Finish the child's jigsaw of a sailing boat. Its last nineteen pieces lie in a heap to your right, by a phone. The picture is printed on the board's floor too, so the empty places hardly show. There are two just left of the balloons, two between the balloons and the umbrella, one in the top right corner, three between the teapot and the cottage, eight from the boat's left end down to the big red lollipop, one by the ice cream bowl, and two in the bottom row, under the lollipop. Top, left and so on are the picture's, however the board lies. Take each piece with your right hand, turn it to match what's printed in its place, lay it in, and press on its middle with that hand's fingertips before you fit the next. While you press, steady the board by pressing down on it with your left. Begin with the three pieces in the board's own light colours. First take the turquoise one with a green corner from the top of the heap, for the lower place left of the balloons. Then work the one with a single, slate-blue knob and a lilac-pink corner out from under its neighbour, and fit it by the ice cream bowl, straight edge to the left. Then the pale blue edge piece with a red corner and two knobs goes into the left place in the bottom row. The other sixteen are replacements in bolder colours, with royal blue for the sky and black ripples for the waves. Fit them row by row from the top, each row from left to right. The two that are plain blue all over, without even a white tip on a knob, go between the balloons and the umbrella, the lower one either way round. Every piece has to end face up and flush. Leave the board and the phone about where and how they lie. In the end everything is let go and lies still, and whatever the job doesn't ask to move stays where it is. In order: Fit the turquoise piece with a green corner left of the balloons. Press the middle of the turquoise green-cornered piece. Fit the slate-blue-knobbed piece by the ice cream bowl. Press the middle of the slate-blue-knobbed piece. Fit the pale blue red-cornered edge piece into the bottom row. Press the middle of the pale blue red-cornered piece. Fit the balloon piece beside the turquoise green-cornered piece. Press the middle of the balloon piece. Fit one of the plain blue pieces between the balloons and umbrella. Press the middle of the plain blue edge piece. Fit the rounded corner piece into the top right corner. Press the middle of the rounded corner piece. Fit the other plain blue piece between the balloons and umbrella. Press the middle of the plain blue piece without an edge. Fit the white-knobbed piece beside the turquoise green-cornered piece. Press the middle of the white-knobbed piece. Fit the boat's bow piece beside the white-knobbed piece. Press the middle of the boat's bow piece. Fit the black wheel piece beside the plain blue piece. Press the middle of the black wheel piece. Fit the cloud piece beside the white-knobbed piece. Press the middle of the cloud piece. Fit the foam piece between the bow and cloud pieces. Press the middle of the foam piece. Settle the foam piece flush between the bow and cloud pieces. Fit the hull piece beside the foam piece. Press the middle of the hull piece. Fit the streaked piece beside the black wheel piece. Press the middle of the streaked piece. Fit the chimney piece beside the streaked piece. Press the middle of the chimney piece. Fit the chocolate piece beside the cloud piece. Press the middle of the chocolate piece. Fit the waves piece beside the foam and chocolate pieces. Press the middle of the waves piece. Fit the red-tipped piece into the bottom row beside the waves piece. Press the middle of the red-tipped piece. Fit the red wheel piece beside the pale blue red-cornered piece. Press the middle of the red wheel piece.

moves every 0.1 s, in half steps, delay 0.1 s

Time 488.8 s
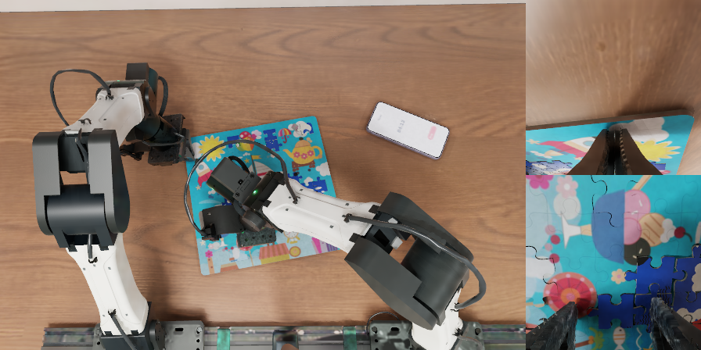C571 R489719298480598503482493598051 L459720336537593496507502600000

R499496502 L490526486493502508500
L490526486493500508500
L490526486493502508500
R501498503500500500460 L490526486493502508500
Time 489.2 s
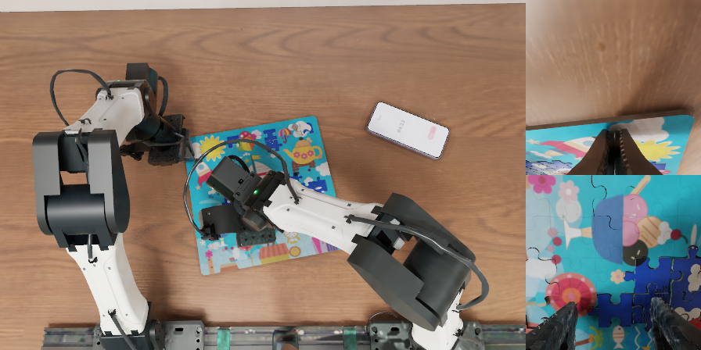C571 R489719298480598503482493598051 L459720336537593496507502600000

R500498500500500500460 L490526486493502508500
R500500500500500500471 L490526486493502508500
R500500500500500500489 L490526486493502508500
L490526486493500508500
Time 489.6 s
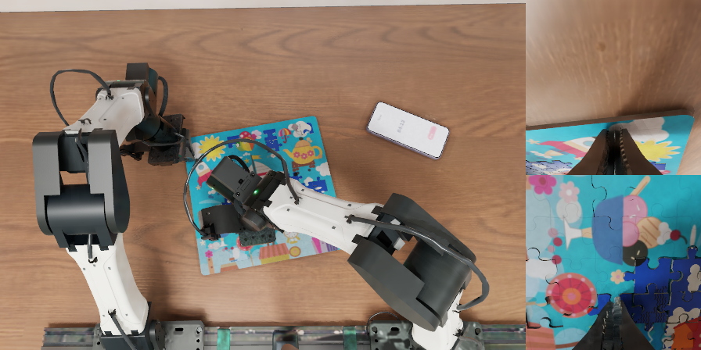C571 R489719298479598503482493598000 L459720336537593496507502600000

L490526486493502508500
L490526486493502508500
L490526486493502508500
R501502498 L490526486493502508500
R501504496 L490526486493502508500
R503506497 L490526486493502508500
R505510497499500497500 L490526486493502508500
R505512497 L490526486493502508500
R505516497497500495500 L490526486493502508500
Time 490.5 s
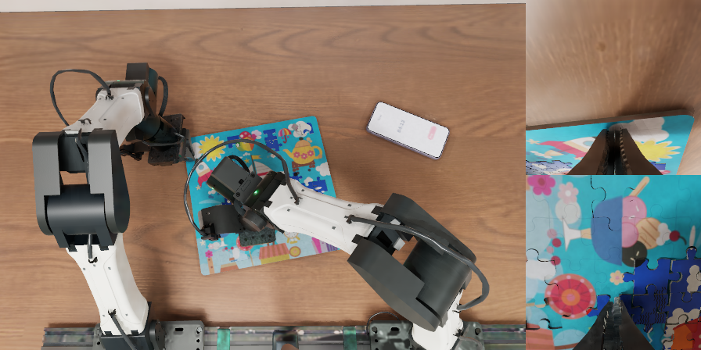C571 R488719298479598503482493598000 L459720336537593496507502600000

R505522497496500494500 L490526486493502508500
R508526496494500492500 L490526486493502508500
R508532494494500492500 L490526486493502508500
R508534494495500490500 L490526486493502508500
R511538493493500489500 L490526486493502508500
R510536495493500489500 L490526486493502508500
R509532497494500492500 L490526486493502508500
R508528496494500492500 L490526486493502508500
R508528496494500492500 L490526486493502508500
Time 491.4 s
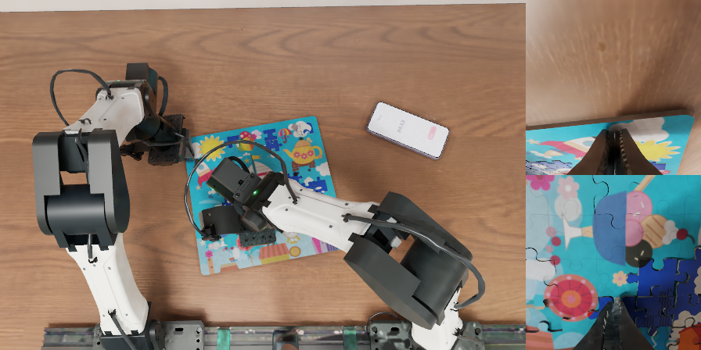C571 R489720298480598502482494598000 L459720336537593496506502600000

R508526496496500492500 L490526486493502508500
R506528496494500492500 L490526486493502508500
R508526496496500492500 L490526486493502508500
R508526496496500494500 L490526486493502508500
R508524496497500495500 L490526486493502508500
R508522494497500495500 L490526486493502508500
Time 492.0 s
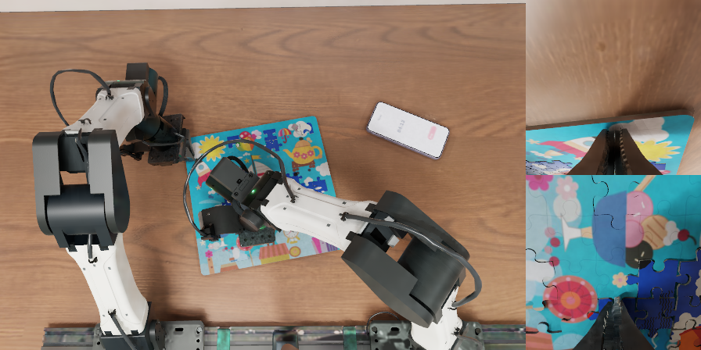C571 R489720298481598502482495598000 L459720336537593496506502600000

R508524494497500495500 L490526486493502508500
R508522496497500495500 L490526486493502508500
R508524496497500495500 L490526486493502508500
R508522496497500495500 L490526486493502508500
R508522496497500495500 L490526486493502508500
R508524496497500495500 L490526486493502508500
R508524496497500495500 L490526486493502508500
R503508499499500497500 L490526486493502508500
R497492503501500503500 L490526486493502508500
R492476506504500506500 L490526486493502508500
R489460509508500509500 L490526486493502508500
R486452510509500511500 L490526486493502508500
R484442511510500514500 L490526486493502508500
R494440513510516514540 L490526486493502508500
R503440511509532511540 L490526486493502508500
R524448510506546506526 L490526486493502508500
R544458508505554504500 L490526486493502508500
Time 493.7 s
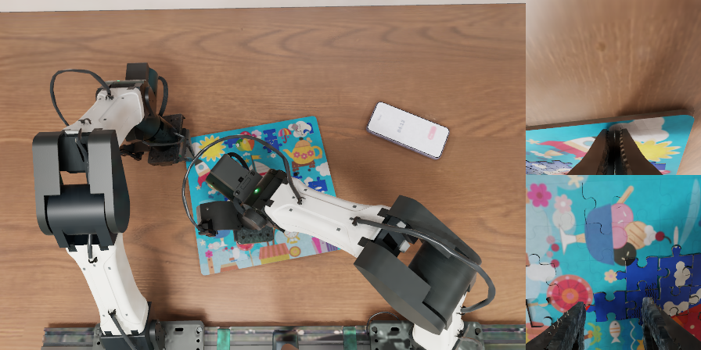C571 R488715299477597505489492599040 L459720336537593496506502600000

R554464509504558501500 L490526486493502508500
R558464511506560502500 L490526486493502508500
R560466516506562502500 L490526486493502508500
R564468517506562500500 L490526486493502508500
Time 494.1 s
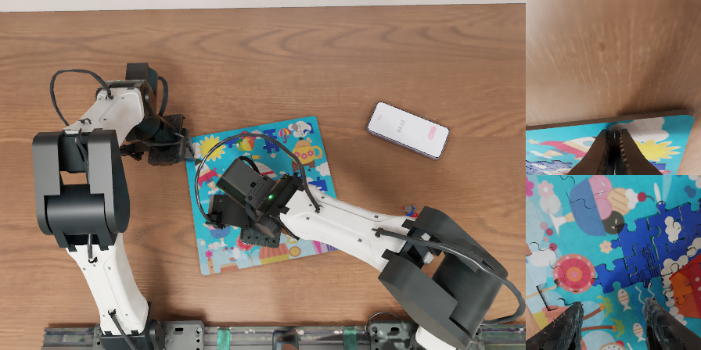C571 R494712298480597510515493599043 L459720336537593496506502600000

R564472517504562499500 L490526486493502508500
R565474515506562500500 L490526486493502508500
R565474515506562502500 L490526486493502508500
R567474514506562502500 L490526486493502508500
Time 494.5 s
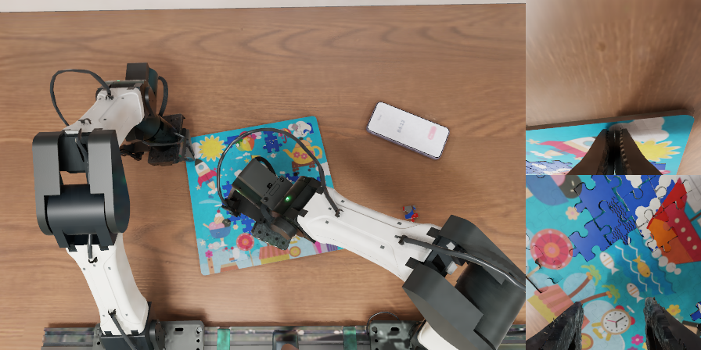C571 R503711299485598515542493590043 L459720336537593496506502600000

R566476516506562502500 L490526486493502508500
R567478514506562500500 L490526486493502508500
R565480513506562500500 L490526486493502508500
R565480513506562500500 L490526486493502508500
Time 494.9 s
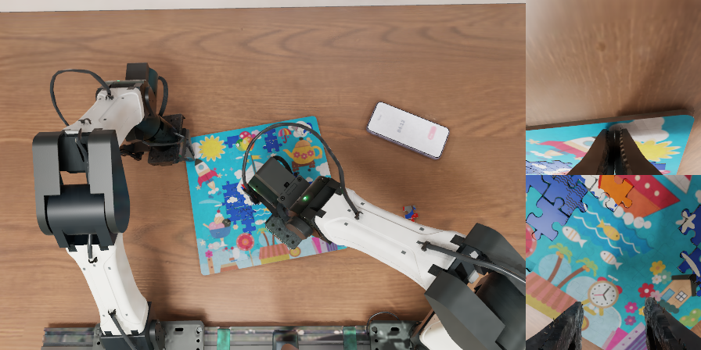C571 R512709300491598517566493574043 L459720336537593496506502600000

R567482514508562503500 L490526486493502508500
R567482514508562503500 L490526486493502508500
R568482512508560501500 L490526486493502508500
R566484511508560501500 L490526486493502508500
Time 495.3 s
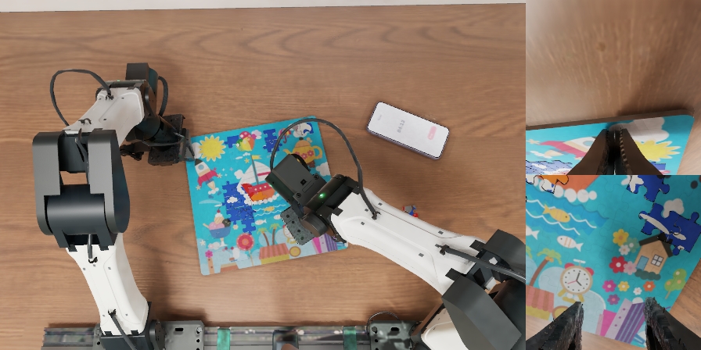C571 R521709301497598519585493552043 L459720336537593496506502600000

R568486512508560501500 L490526486493502508500
R568486512506560500500 L490526486493502508500
R568486510506560500500 L490526486493502508500
R566488509508560501500 L490526486493502508500
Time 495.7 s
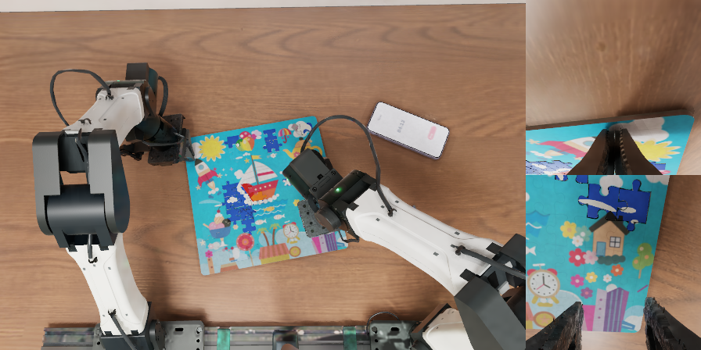C571 R530709302502598518596493525043 L459720336537593496506502600000

R567488508509560499500 L490526486493502508500
R567490508509560499500 L490526486493502508500
R568490510509560499500 L490526486493502508500
R569490508509560499500 L490526486493502508500
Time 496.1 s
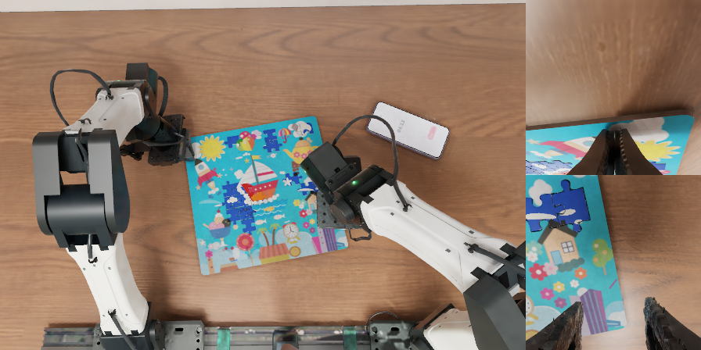C571 R538709303508598516600493496043 L459720336537593496506502600000

R567492508509558499500 L490526486493502508500
R568492506509558499500 L490526486493502508500
R568494506507558498500 L490526486493502508500
R568494504508558496500 L490526486493502508500
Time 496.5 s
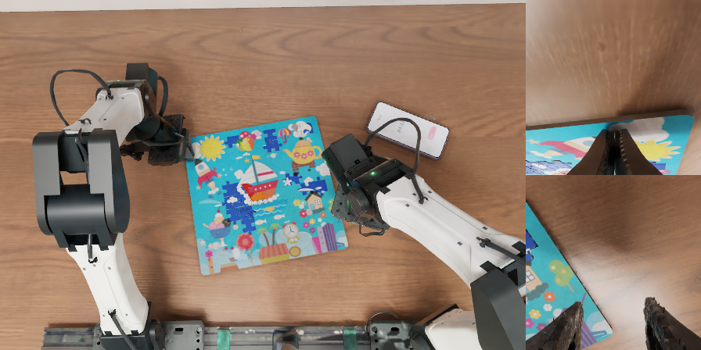C571 R547709304511598513594493467043 L459720336537593496506502600000

R566496503508556496500 L490526486493502508500
R567500501508556496500 L490526486493502508500
R569502502508556496500 L490526486493502508500
R567504501506556496500 L490526486493502508500
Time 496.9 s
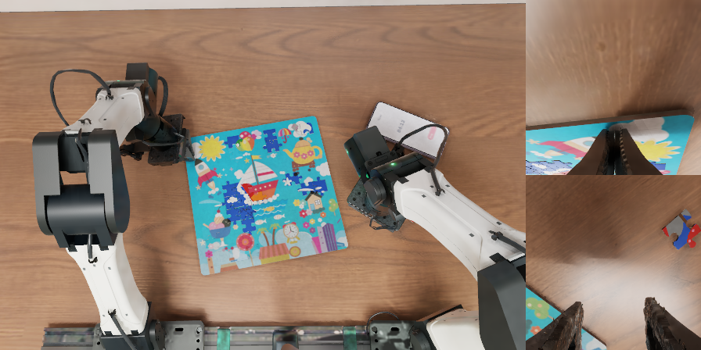C571 R556710305514599510581494442043 L459720336537593496506502600000

R567506501504556495500 L490526486493502508500
R566510499504556495500 L490526486493502508500
R564516498502556494500 L490526486493502508500
R560518497502554494500 L490526486493502508500
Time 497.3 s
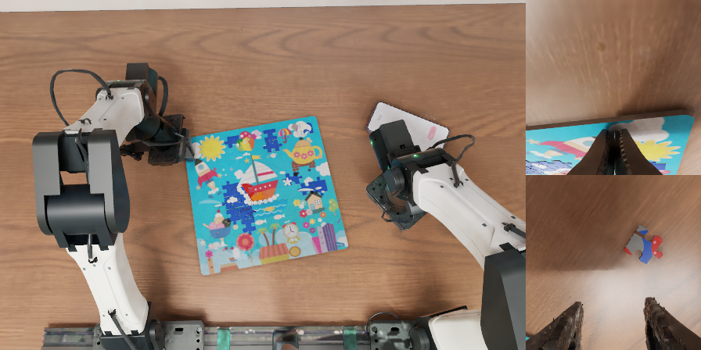C571 R564711306516599506561495421043 L459720336537593496506502600000

R546514496502540494500 L490526486493502508500
R539514498504538493500 L490526486493502508500
R536514499504536493500 L490526486493502508500
R537516497503536492500 L490526486493502508500
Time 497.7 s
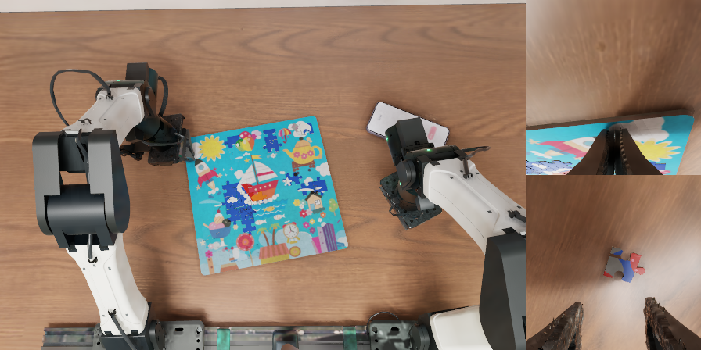C571 R570714306516599502543495410043 L459720336537593496506502600000

R531512496503526492500 L490526486493502508500
R526508498504532493500 L490526486493502508500
R526508498504542493500 L490526486493502508500
R523512499504536495500 L490526486493502508500
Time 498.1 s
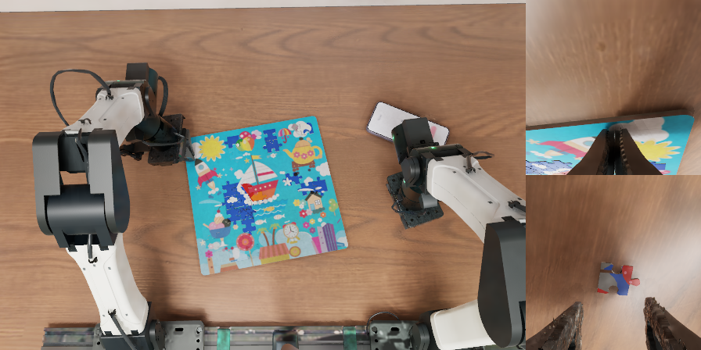C571 R572716305517599499528494404043 L459720336537593496506502600000

R518512502504524493500 L490526486493502508500
R513508504506512494500 L490526486493502508500
R512506502504506495500 L490526486493502508500
R513504498502504494500 L490526486493502508500
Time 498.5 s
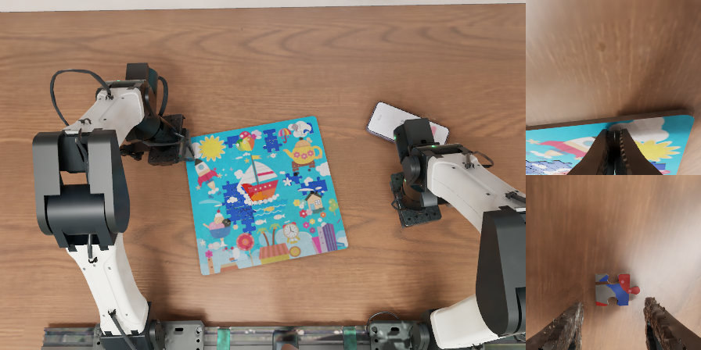C571 R573718306517599498517495402043 L459720336537593496506502600000

R514504496502504494500 L490526486493502508500
R514502496502504494500 L490526486493502508500
R514500496502504494500 L490526486493502508500
R515500494502502494500 L490526486493502508500
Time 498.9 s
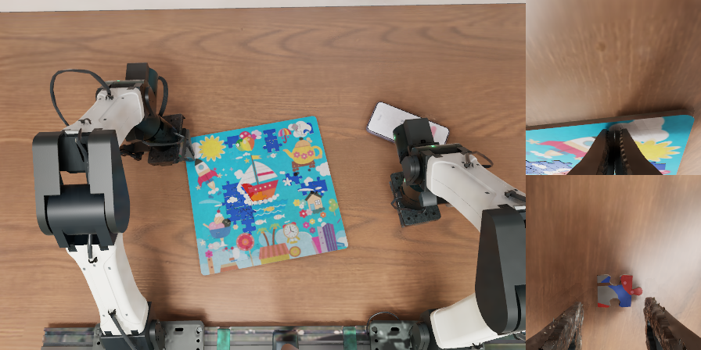C571 R573718306517599498517495402043 L459720336537593496506502600000

R514500496502502494500 L490526486493502508500
R512500496502502494500 L490526486493502508500
R509498499 L490526486493502508500
R506496500 L490526486493502508500
R504496501 L490526486493502508500
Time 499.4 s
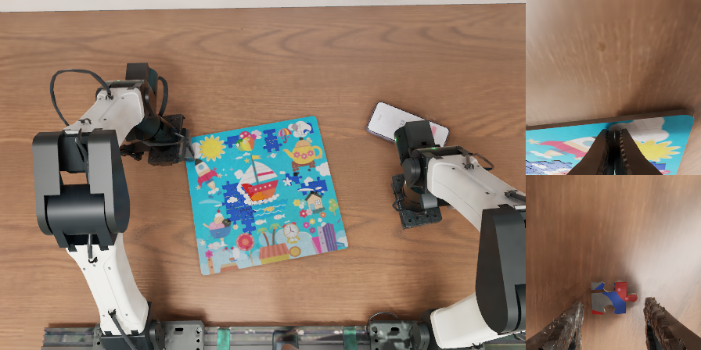C571 R574719305519598497516494401043 L459720336537593496506502600000

R501496503 L490526486493502508500
R499496502 L490526486493502508500
R499496502 L490526486493502508500
R499496504 L490526486493502508500
